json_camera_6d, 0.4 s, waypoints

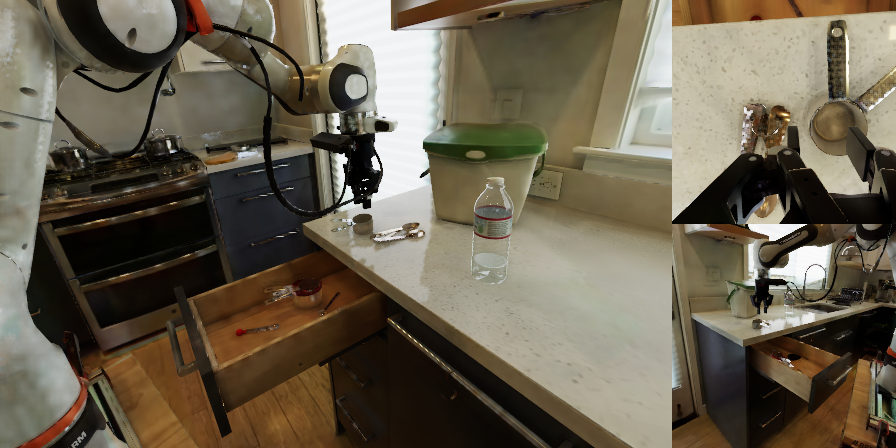R 65 -55 826, 7 92 37, -46 -30 83, 41. Camera 380, -8 -91 -40
{"arm": {"position": [0.065, -0.055, 0.826], "rotation": [-0.885, 0.231, -0.404, -0.460, -0.304, 0.834], "gripper": 0.041}}

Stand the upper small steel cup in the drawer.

{"arm": {"position": [0.020, -0.050, 0.827], "rotation": [-0.833, 0.280, -0.477, -0.547, -0.295, 0.783], "gripper": 0.040}}
